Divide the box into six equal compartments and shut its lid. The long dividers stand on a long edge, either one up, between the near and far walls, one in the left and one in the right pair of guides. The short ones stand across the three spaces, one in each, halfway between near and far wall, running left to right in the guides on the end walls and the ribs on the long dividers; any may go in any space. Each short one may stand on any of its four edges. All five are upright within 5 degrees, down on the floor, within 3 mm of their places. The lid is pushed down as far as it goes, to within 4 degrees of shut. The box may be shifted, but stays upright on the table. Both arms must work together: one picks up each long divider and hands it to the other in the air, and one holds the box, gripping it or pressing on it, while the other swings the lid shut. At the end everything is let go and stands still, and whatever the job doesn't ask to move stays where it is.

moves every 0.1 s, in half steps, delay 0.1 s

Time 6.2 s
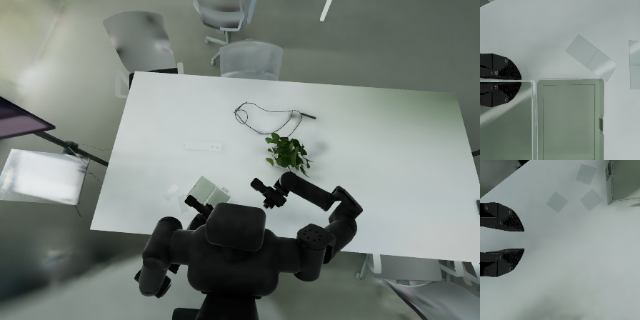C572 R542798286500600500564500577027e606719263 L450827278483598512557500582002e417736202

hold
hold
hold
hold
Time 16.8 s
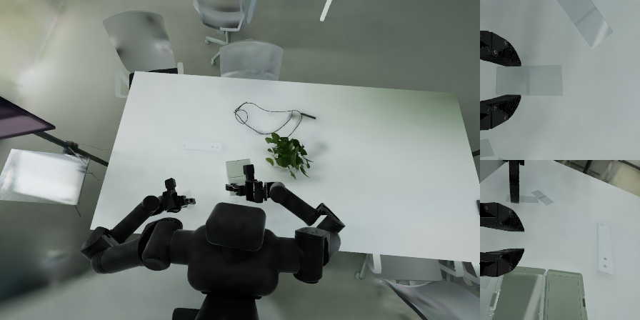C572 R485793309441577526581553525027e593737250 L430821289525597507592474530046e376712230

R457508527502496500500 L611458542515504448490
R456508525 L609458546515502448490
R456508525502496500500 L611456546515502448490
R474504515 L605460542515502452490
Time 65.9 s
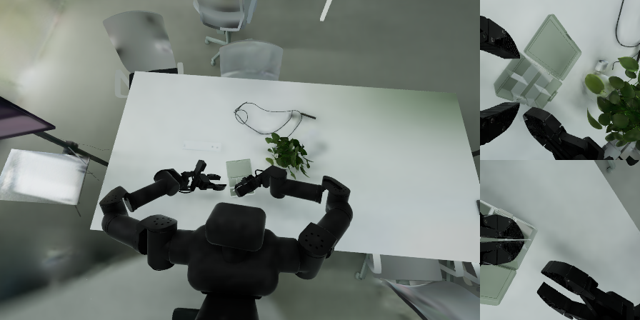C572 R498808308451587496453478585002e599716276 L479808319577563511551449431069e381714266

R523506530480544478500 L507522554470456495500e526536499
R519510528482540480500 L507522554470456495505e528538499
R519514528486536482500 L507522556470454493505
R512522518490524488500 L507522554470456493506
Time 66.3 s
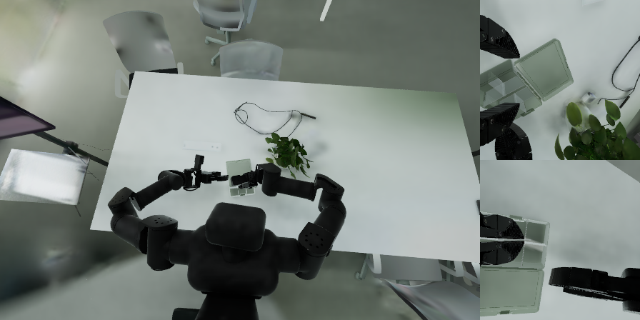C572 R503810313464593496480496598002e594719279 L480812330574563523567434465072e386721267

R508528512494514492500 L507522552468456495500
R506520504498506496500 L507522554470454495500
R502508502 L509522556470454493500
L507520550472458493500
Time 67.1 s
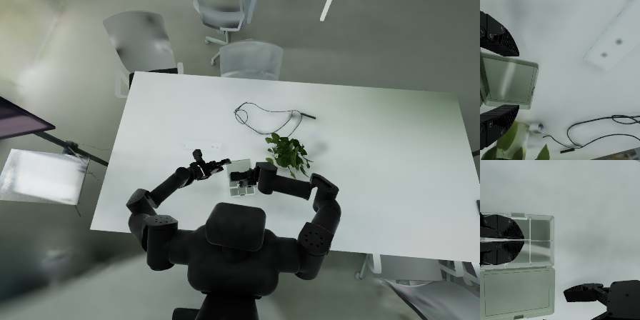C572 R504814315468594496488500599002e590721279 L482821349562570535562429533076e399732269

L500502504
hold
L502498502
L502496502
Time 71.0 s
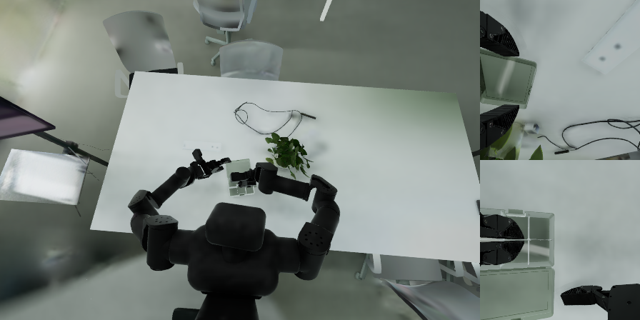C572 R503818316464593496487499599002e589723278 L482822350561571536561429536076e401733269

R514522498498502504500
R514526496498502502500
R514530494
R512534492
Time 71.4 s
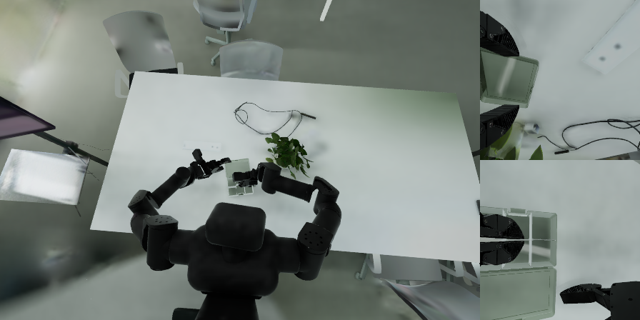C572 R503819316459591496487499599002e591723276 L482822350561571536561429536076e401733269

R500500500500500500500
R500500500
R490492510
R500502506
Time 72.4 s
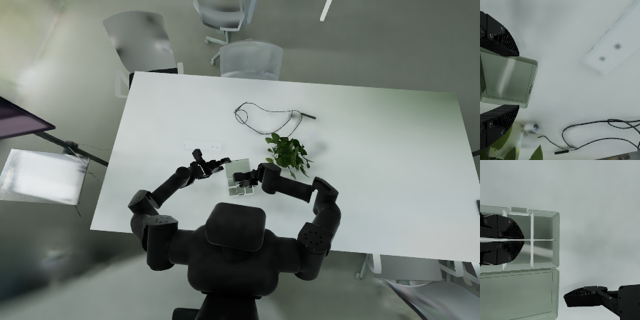C572 R504821316460592496487499599002e590724276 L482822350561571536561429536076e401733269

R502486502
R502486502
R502484502
R502484502
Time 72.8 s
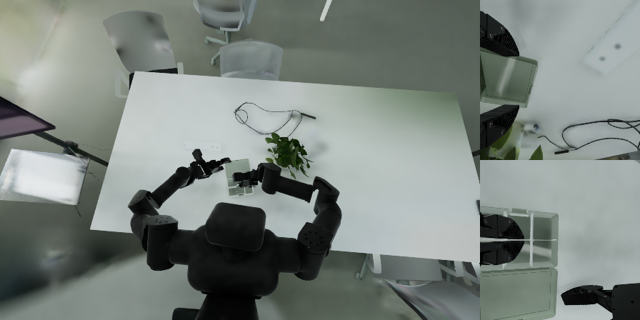C572 R503819316460591496487499599002e591723276 L482822350561571536561429536076e401733269

R502490502
R502496502
hold
hold
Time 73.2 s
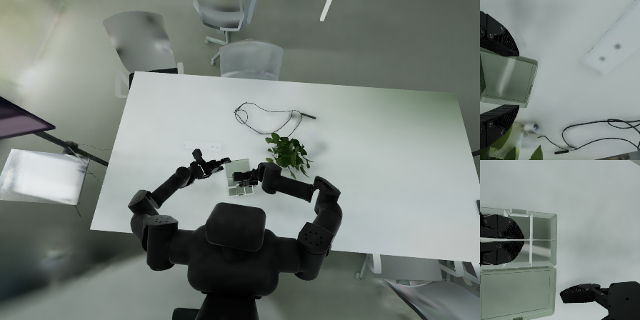C572 R503818316460591496487499599002e593722275 L482822350561571536561429536076e401733269

R524498486498502512514 L496500502
R545496471496502524508 L490498502
R579502452493502534512 L488498502
R587500444491502544508 L486500502
R585508454493504532510 L492500502
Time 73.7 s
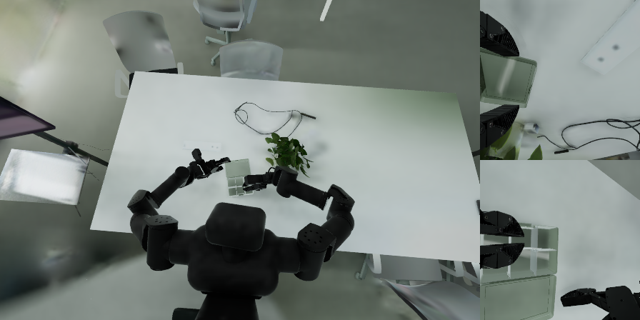C572 R512815309440580493486498599012e604720266 L481821350561571536561429536076e400733269

R565510465494504520507 L494502502
R526502481496502512500 L496500502
R514506496
hold
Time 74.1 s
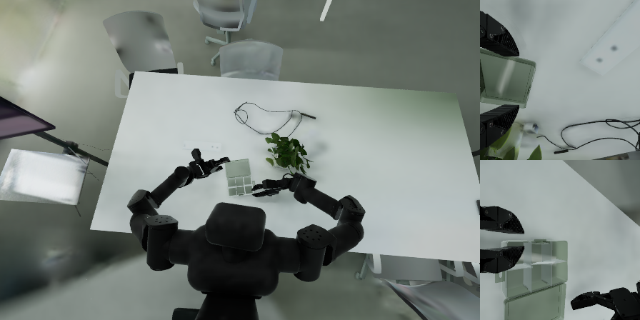C572 R522817303430571492488500599020e610718257 L481821350561571536561429536076e400732269

hold
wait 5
L502500484506504506500
L501500468510510512500
L505502438514522520493
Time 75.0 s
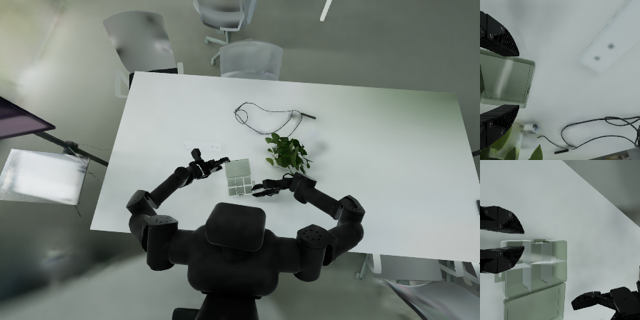C572 R522817303430571492489500599020e610718257 L480821349560571537564430532076e398732268

L508500422521530526493
L512498410523532530487
L512500404523534530490
L514498404525536530486
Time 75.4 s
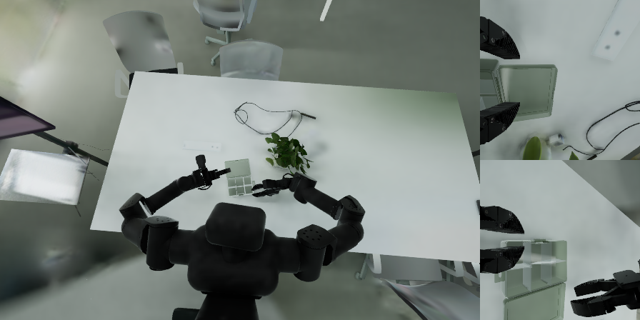C572 R522817303430571492489500599020e610718257 L481820335552577537581442507066e392729263

L512498406525534530490
L516496404523534530486
L514498402523534530490
L514498402523534530486e493504468
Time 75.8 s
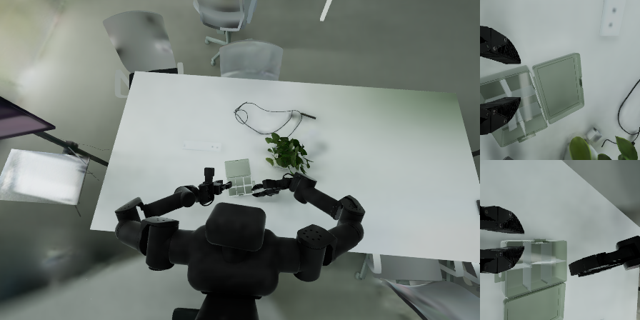C572 R522817303430571492489500599020e610718257 L482819317542581541590465476051e388727258

L512498400523534530490e497506468
L514496408521532526487
L514498414518530524491
L509500438512522518492
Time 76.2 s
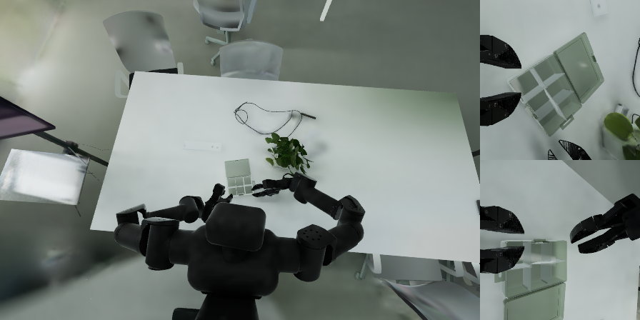C572 R522817303430571492489500599020e610718257 L484819300534582546587491451037e388728253

L511500454506514510495
L508498480504506504500
L506500488
L504500496
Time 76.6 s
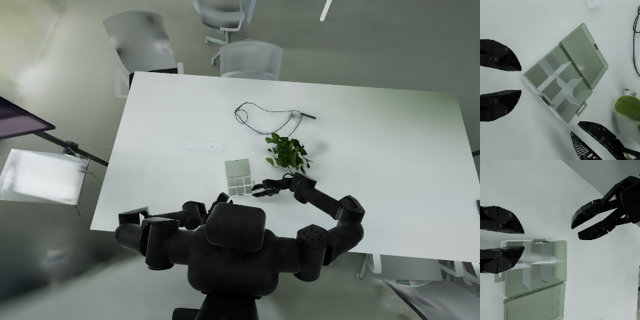C572 R522817303430571492489500599020e610718257 L484818293533582548583500444031e388729252

L504500496
L504500496
L504500496
hold
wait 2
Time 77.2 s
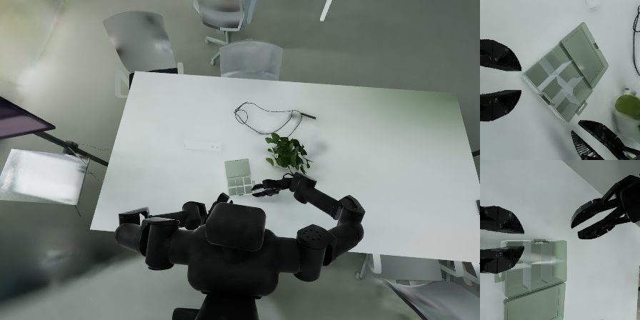C572 R522817303430571492489500599020e610718257 L485819293533582547582500443030e388729252

hold
R490498512502500510500
R480496524504500522500
R477500536507502532500
R471500545509504538500
R479506536507504530500
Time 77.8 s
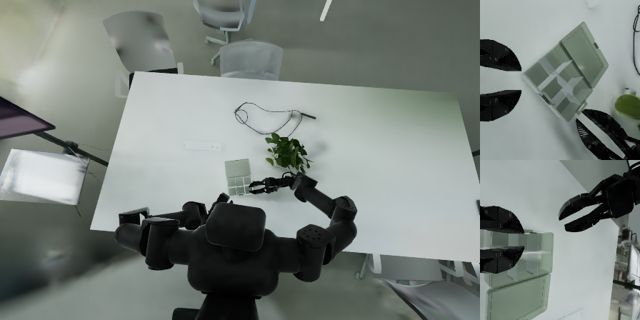C572 R517814309417556494489493599020e604724259 L485819293533582547582500443030e388729252

R487506526502504520500
R496506516500504508500
R502504506
hold
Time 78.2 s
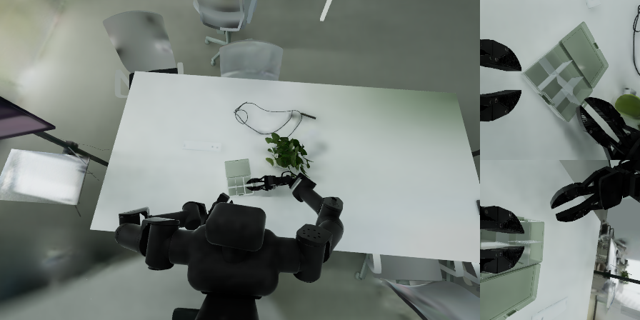C572 R514815313411545497492490599020e595731261 L485819293533582547582500443030e388729252

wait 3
R490508500
R480516500
R474520501502498500500
R474518501
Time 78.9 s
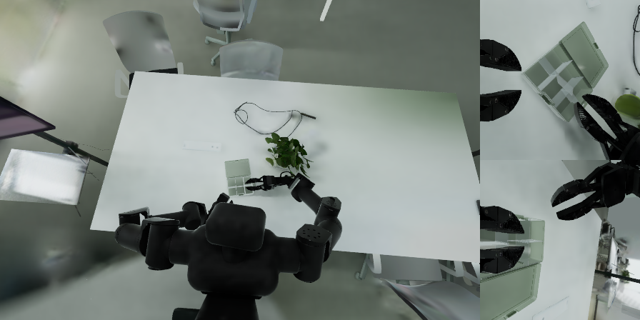C572 R512817314411545498492490599020e593732262 L485819293533582547582500443030e388729252

R478516500
R480514498
R484514496
R484512496
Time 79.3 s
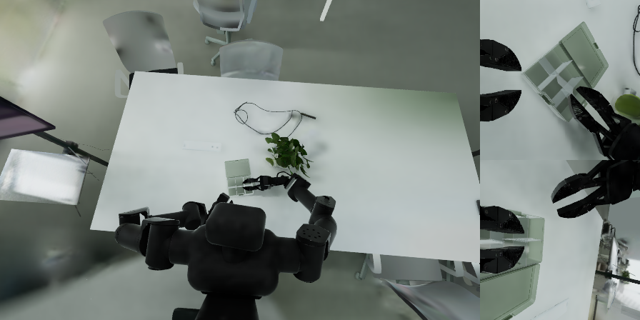C572 R507819314411545498492489599020e588734263 L485819293533582547582500443030e388729252

R486510496
R486510496
R492506496500498500480
R496502496500498500480
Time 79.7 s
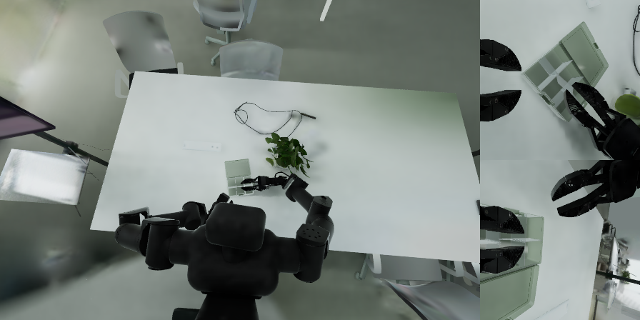C572 R505821314411545498492489599017e585736264 L485819293533582547582500443030e388729252

R498502498500500500488
hold
R498492498
R498484496
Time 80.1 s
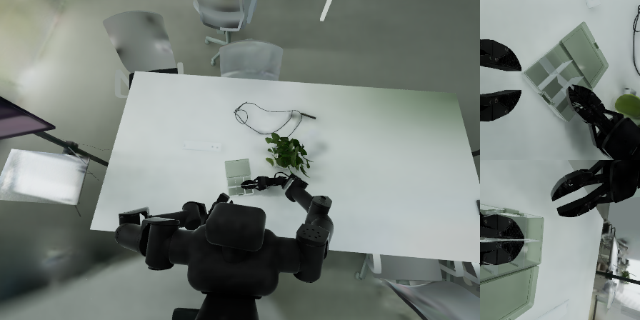C572 R504821314411545498492489599002e586735264 L485819293533582547582500443030e388729252

R500474498
R500468500
R500460502
R500456500
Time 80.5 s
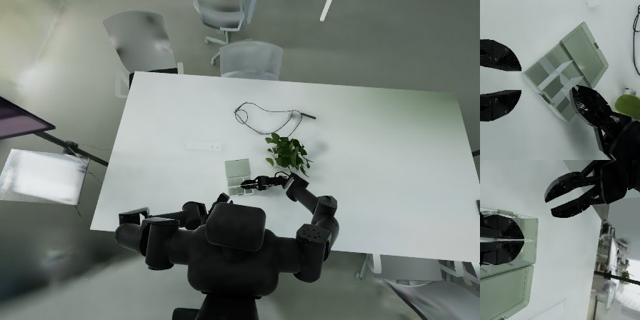C572 R504816314411545498492489599002e591733263 L485819293533582547582500443030e388729252

R500472500
R498490500
hold
hold
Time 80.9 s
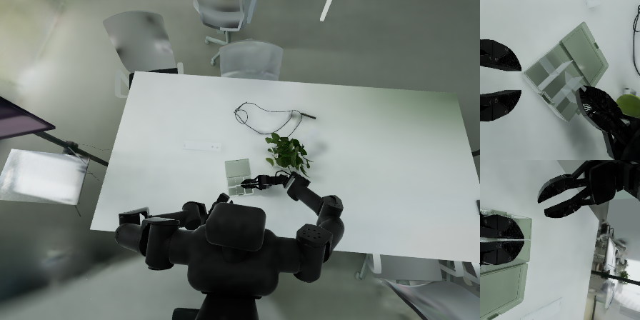C572 R504812314411545497492489599002e596730262 L485819293533582547582500443030e388729252

hold
R504494500508494496500 L504500508500512498500
R510490500518488492500 L510498518502524494500
R518484502530480487500 L511494538506536492500
R522480500538474485500 L515496544506546490500
R522472502542472485500 L515494552506552490500
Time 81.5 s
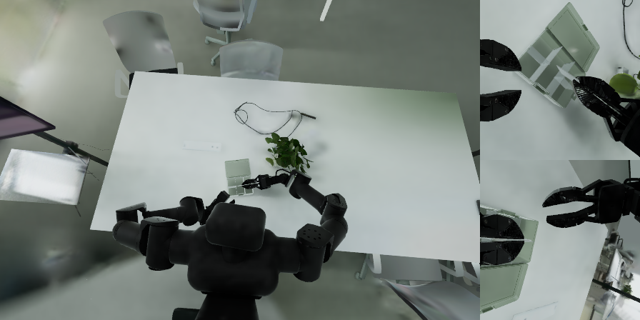C572 R507810313415552496479474594002e599726263 L490818295548578539568495427030e387726257

R524472502544470483500 L515494554506554490500
R524472502544470481500 L515494558508552488500
R524472502544470483500 L515494556508552488500
R522472500546470483500 L517496554506554488500
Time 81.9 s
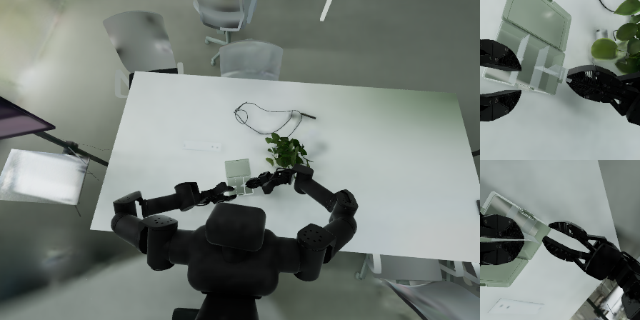C572 R512806314424565497455451575002e606719263 L494816304568571518532493406030e387722266

R524472500546470481500 L521494556506554486500
R520472500542472483500e526478481 L519494558506552486500
R518474500538474485500e522484482 L519496556506552488500
R514480500526480489500 L517498556508548488500
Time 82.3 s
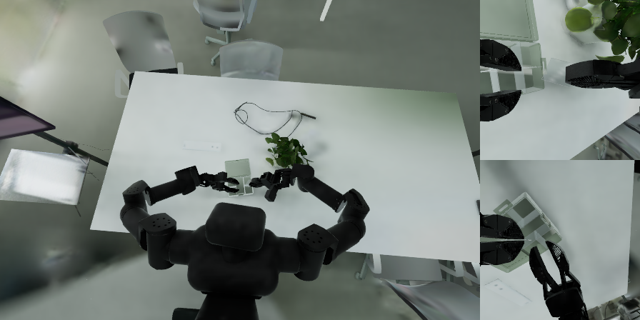C572 R518801314434575504434439545002e612713261 L500814312577563488490494401030e396724277

R508484500518486494500 L517496554506544488500
R504492504510494498500 L509500542504532494500
R500494502 L505500534504522496500
R502498502 L498502518502510498500
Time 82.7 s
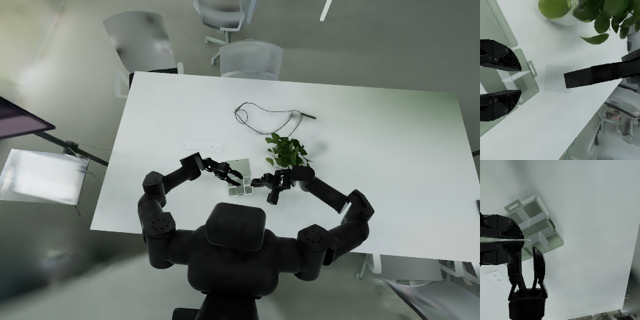C572 R519799313436577506429438532002e614711260 L504813319575557467461499408030e411728287

L498502514
L496500506
L498498506
L498498506
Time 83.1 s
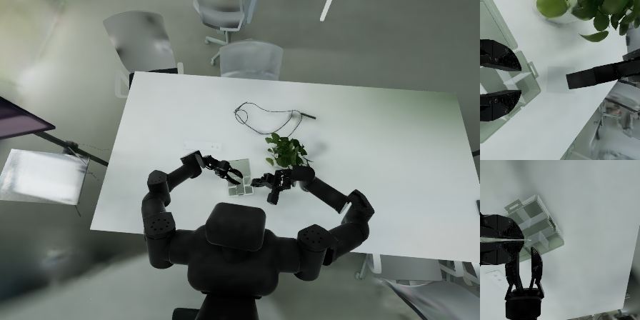C572 R519799313436577506429438532002e614711260 L504814321575557465458499409030e415728288

L498498504
hold
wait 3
R496504500496508496500 L496496506494492502500
R490506502492516492500 L492492510488484502500
